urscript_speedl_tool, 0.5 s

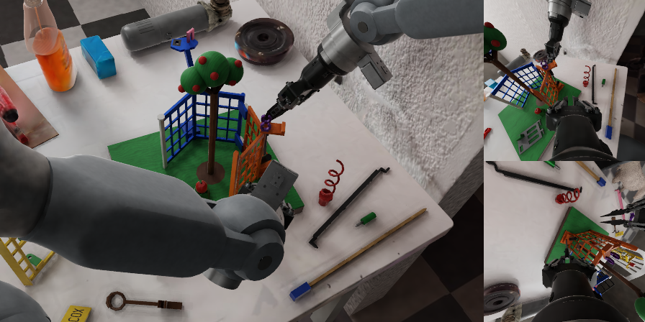R 106 734 621, -53 84 -9, -55 -42 -72, 13. L 111 734 450, 25 72 64, 85 15 -50, 16. Camera 845, 6 81 58, 100 -8 0

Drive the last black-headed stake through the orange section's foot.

speedl(in_tool([0.010, 0.000, 0.011, 0.00, 0.00, 0.00]), a=5) # right
rq_move(255) # right
speedl(in_tool([0.000, 0.000, 0.000, 0.00, 0.00, 0.00]), a=5) # left
rq_move(213) # left
